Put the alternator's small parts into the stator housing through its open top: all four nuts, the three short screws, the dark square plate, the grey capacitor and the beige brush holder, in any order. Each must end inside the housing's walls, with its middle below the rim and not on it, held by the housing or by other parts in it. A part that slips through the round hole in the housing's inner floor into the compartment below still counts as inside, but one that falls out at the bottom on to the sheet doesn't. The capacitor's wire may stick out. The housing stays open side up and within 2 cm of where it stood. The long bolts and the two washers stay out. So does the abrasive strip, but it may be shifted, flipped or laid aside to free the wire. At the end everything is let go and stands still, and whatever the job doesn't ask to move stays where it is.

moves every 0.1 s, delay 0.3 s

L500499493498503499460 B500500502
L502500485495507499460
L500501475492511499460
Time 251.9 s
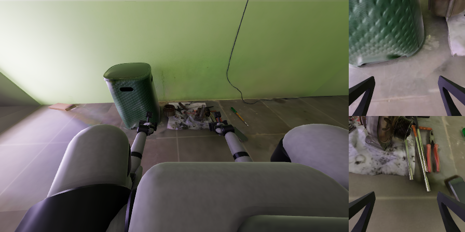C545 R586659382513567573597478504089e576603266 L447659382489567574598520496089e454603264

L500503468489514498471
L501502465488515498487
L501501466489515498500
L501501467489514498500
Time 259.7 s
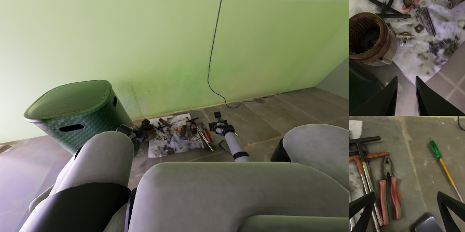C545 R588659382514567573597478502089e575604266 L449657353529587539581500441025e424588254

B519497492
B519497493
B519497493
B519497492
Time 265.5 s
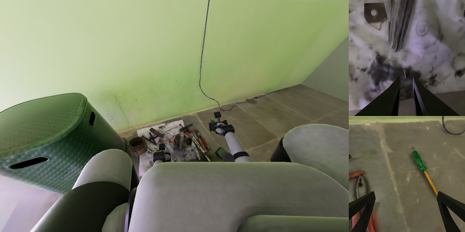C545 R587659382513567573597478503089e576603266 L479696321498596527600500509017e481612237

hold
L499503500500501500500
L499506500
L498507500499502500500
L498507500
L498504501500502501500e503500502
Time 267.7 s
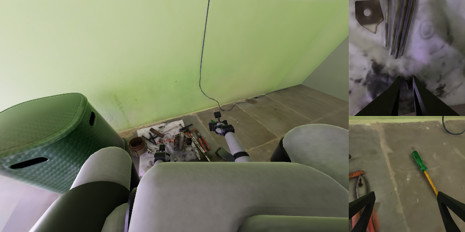C545 R587659382513567573597478503089e576603266 L478702322498596527600501506017e481612241

hold
L500501500
L500501500
L500502500
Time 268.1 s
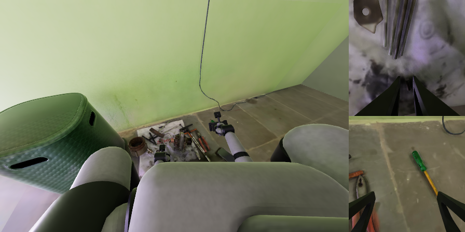C545 R587659382513567573597478503089e576603266 L478703322498596527600501506017e481612241

L500502500
L500500500
hold
L500499499
hold
hold
hold
hold
hold
L501501499
hold
L500502498
L500502499
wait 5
L500500500500500500495
L500500500500500500495
L500500500500500500493
L500500501500500500495
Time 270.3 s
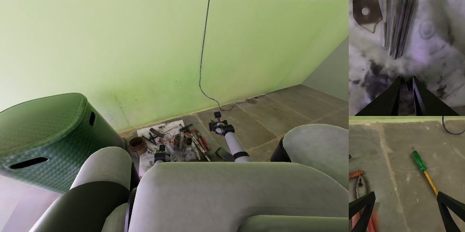C545 R587659382513567573597478503089e576603266 L478703322498596527600500506016e481612241

L500500501500500500495
L499500500500500500495
hold
hold
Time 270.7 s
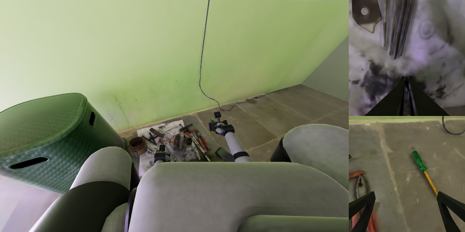C545 R587659382513567573597478503089e576603266 L479703322498596527600500506005e481612241

hold
L500495499500500500506
L500489499
L491481501498503500500
L481479500496507501500
L468475506494512501500
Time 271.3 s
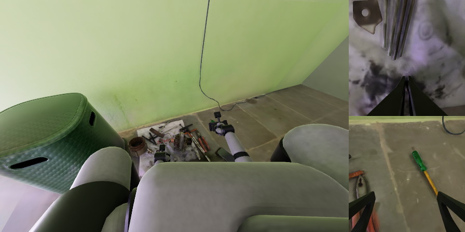C545 R587659382513567573597478503089e576603266 L478701323498596528600500506004e479612241

L460472512493515501500
L454469516493516502500
L455469515493516502500
L464476511494513502500
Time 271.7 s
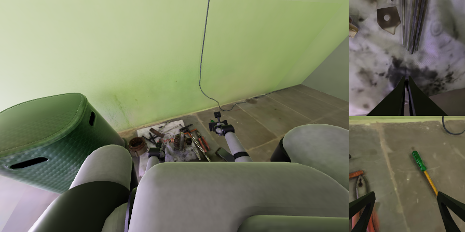C545 R587659382513567573597478503089e576603266 L467692323502598519600500493004e468610243

L471482508496510502500
L488491502497505500500
L497498497
L502502495
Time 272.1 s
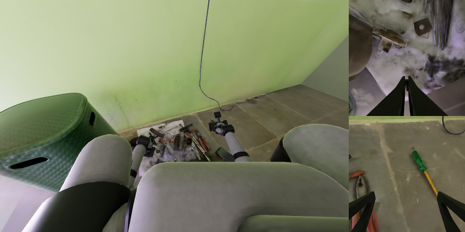C545 R587659382513567573597478503089e576603266 L452682330502599512597501475004e449605250

L503502496
L503501497
L503501497
L502501498
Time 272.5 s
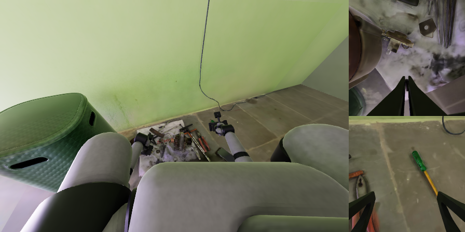C545 R587659382513567573597478503089e576603266 L451681330502599511597501474004e445603252

hold
hold
B506498500
B510496500
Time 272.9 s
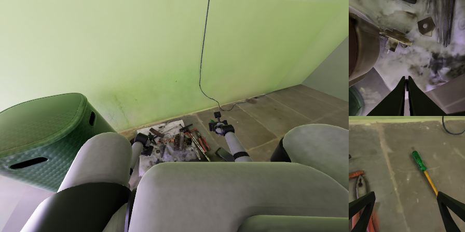C545 R587659382513567573597478503089e576603267 L451681329503599510596500474004e446603252

B515493500
B517492500
B518491501
B518491500
B518492500
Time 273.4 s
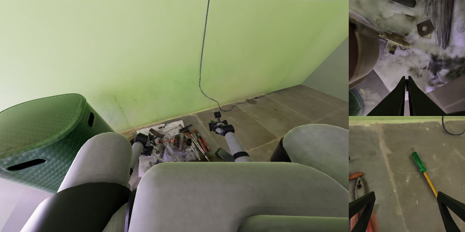C545 R585658385513567573597478503089e574603269 L449681331503599510597500474004e444602254

B518492500
B518492500
B518492500
B518491500
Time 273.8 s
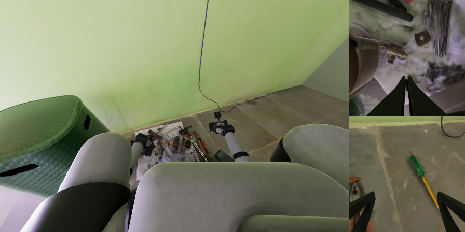C546 R590662378513567573597478503089e580607262 L455685324503599510597500474004e449606248

B517491500
B517491500
B517491500
B518492500
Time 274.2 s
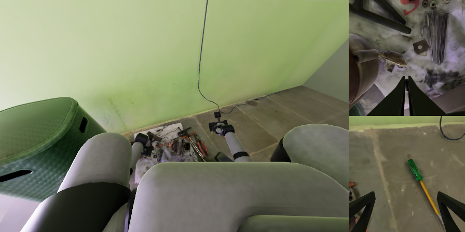C545 R589660386513567573597478503089e578604270 L453682333503599510596500474004e447604256

B518492500
B518492500
B518492500
B518492501
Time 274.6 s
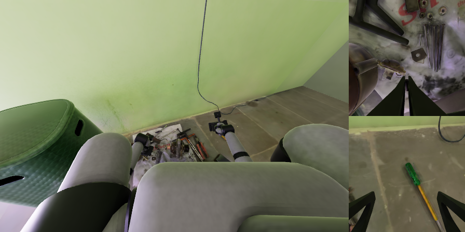C545 R587663383513567573597478503089e577607267 L452686330503599510597500474004e446607253

B513494501
B509496500
B505498500
hold
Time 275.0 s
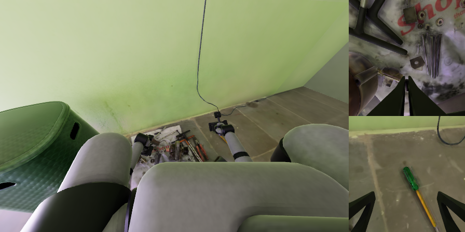C545 R587659383513567573597478503089e576603266 L451681329503599510596500474004e445602252

hold
hold
hold
L492495500500504502500
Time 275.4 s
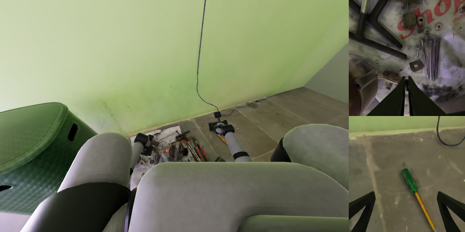C545 R587659382513567573597478503089e576603266 L451681328503599510596500474004e443601251

L484489501499509503500
L471482503498514505500
L464476508498517506500
L462477509498519507500
L464479508498519507500
L463483507498517507500
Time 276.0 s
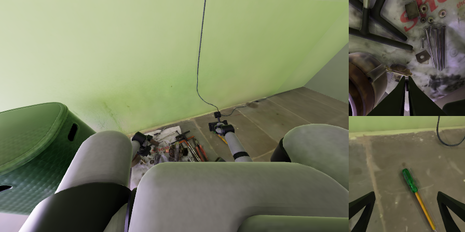C545 R587659382513567573597478503089e576603266 L443677326500600504591502458004e434594254

L458486507499516507500
L466489506499512505500
L467495505499512505500
L465500506499514505500
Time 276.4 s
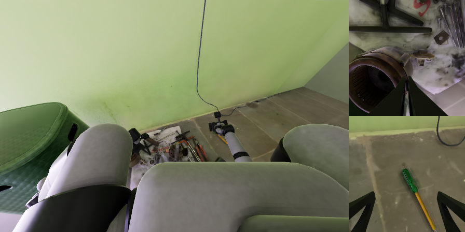C545 R587659382513567573597478503089e576603266 L431671328494600501577506437004e422580259

L470501504498512504500
L472507504499509504500
L478516507500509502500
L487513503500505501500
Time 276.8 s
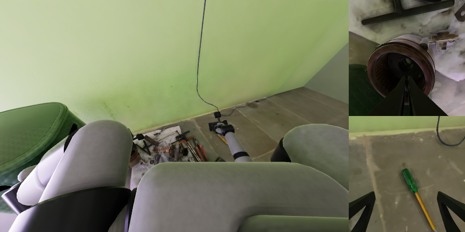C545 R587659382513567573597478503089e576603266 L418671328488599499566507425004e418573261

L500516501
L503518504
L501520503
L501515503
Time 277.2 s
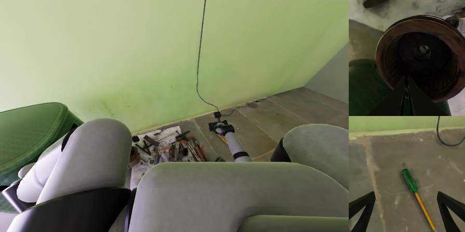C545 R587659382513567573597478503089e576603266 L411676329485599499561508421004e419574262

L501512505
L500509506
L499507506
L500506506
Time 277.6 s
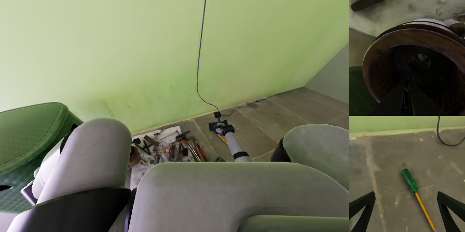C545 R587659382513567573597478503089e576603266 L411683328486599498560507421004e422578263

L499505506
L499505506
L499505506
L500502506501501500514
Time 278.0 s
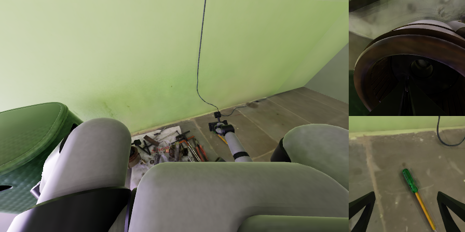C545 R587659382513567573597478503089e576603266 L411687328486599498561507421004e424580264

L500499506502501500508
L500497507
L499498505
L500498506
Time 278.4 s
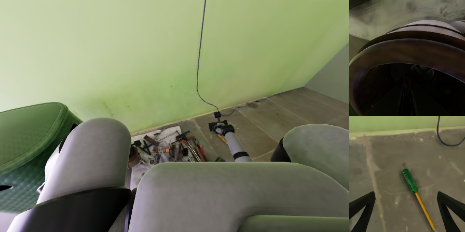C545 R587659382513567573597478503089e576603266 L410688328486599497561507421014e425581265

L500498506
L500498504
L500499503
L500499502
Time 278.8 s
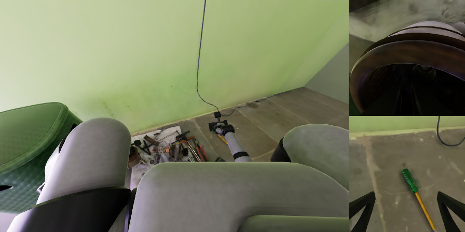C545 R587659382513567573597478503089e576603266 L410688329486599498560507421012e425581265

hold
hold
hold
L502486500
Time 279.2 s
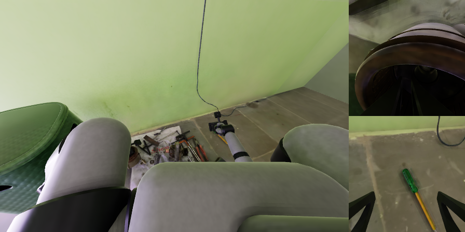C545 R587659382513567573597478503089e576603266 L410688329486599499560508420012e424580264

L504472499
L502459496
L501456491498499502500
L514469488498505498536
L526483485498510494536
L533497482498513492524
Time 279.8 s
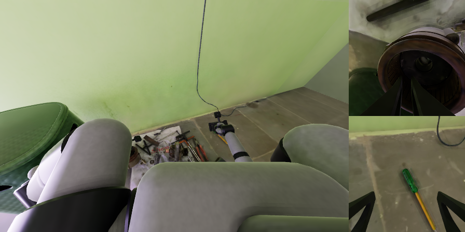C545 R587659382513567573597478503089e576603266 L413672332486599502559511420012e419573262

L535506481498514492505
L527508484498511494500
L526509486499509494500
L529511488500510494500
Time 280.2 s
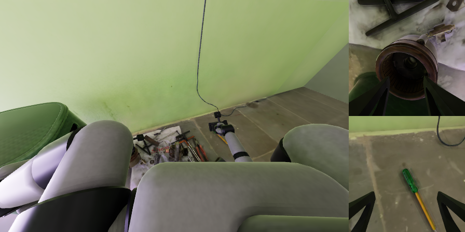C545 R587659382513567573597478503089e576603266 L425668328495600504546506411047e414566259

L532513486499510494500
L532517485499509494500
L533518488500509494500
L535520487500509494500
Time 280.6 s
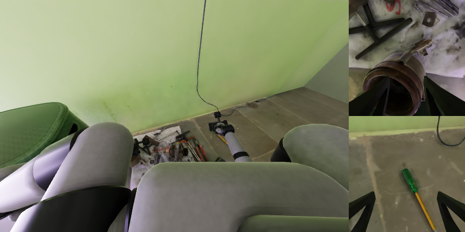C545 R587659382513567573597478503089e576603266 L436671324503600504533503406047e414567257

L523515489499506496500
L517521491498503498500
L515526494499503499500
L520527492499503497500
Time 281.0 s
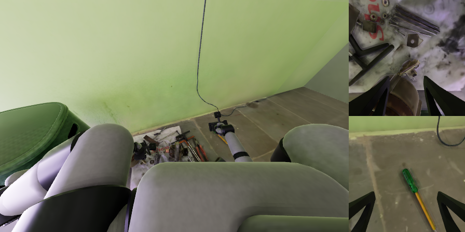C545 R587659382513567573597478503089e576603266 L448677321512599504522501402047e417572256

L517519492498502497500
L507518494
L504517496
L504515497
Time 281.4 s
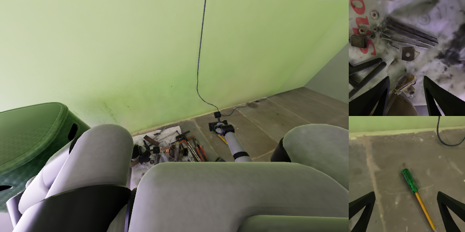C545 R587659382513567573597478503089e576603266 L453686320513599504519501402047e421579256

L504511497
L503510496
L503510496
L503510496
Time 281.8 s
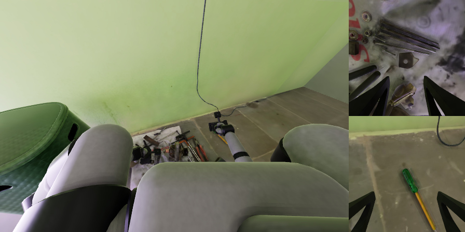C545 R587659382513567573597478503089e576603266 L454691320513599504518501402047e423582256

L503510496
L502510497
L502507498
L501504498
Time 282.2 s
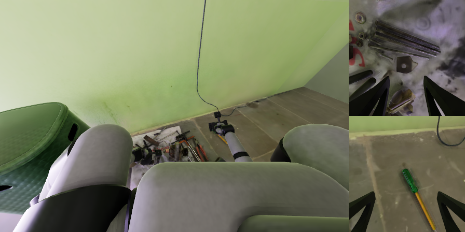C545 R587659382513567573597478503089e576603266 L454694319514599503518500402047e425584256

L500502499
L499502498
L499502498
L500501498
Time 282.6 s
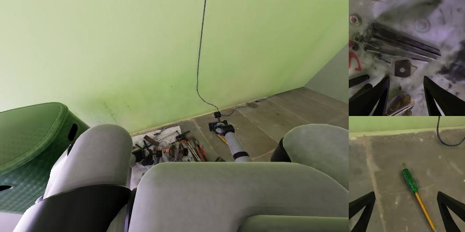C545 R587659382513567573597478503089e576603266 L455696319514599503518500402047e426586257

hold
hold
hold
hold
L501505501500497500500
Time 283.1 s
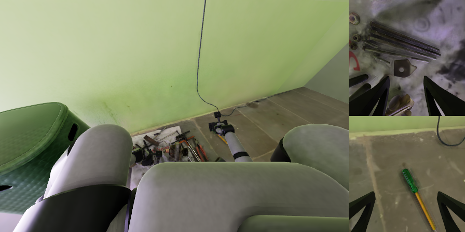C545 R587659382513567573597478503089e576603266 L455696319514599502518500402047e427586257

L502510502500494500500
L503508501500495500500
L502507500499497500500
L500507501500497501500
L500505502
L500504502
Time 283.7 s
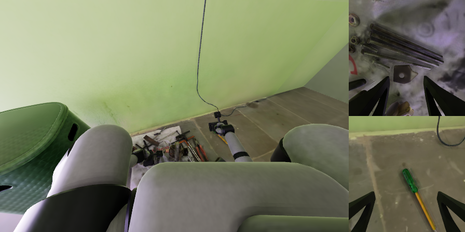C545 R587659382513567573597478503089e576603266 L456699319514599503523500403047e429588257

L499506501
L498506501
L501504501
L501503502
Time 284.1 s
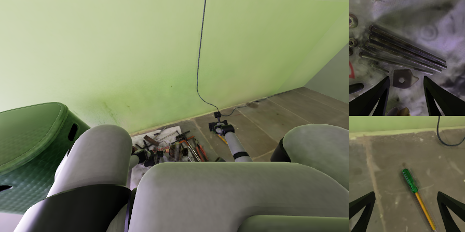C545 R587659382513567573597478503089e576603266 L456701319513599503525500403047e431590257

L500502502
L499502501
hold
hold
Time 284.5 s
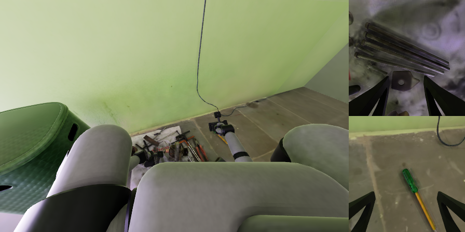C545 R587659382513567573597478503089e576603266 L456702320513599503525500403049e432591257

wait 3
L499502500
L499502501
L499501501500500500495
L499501500500500500495
L499501501500500500492
L498500501501500500492
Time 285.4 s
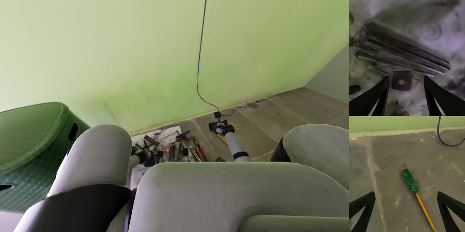C545 R587659382513567573597478503089e576603266 L457703320513599503525499403048e432591257

L499499501501500500492
L499500499500500500492
L500500499500500500495
L500500499500500500495
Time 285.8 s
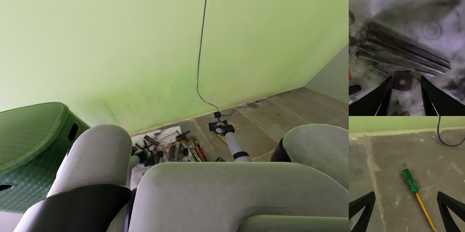C545 R587659382513567573597478503089e576603266 L456702320513599503525500403039e432591257

L499494499500500500506
L499488499
L492474500499498501500
L485464500497496502500
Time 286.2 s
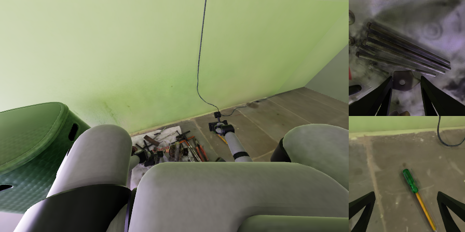C545 R587659382513567573597478503089e576603266 L457702320514599504525500403039e431590257

L480455500496494502500
L475452502496491502500
L468452503496490502500
L462454507496490503500
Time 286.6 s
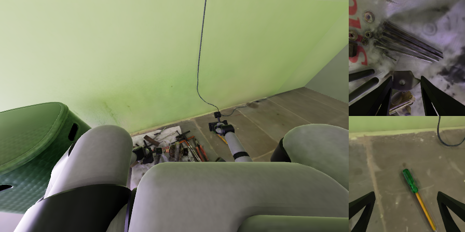C545 R587659382513567573597478503089e576603266 L454689321513599503530499405039e424583256

L461467506495490503500
L463479506495489503500
L465485505495489503500
L465491504495489502500
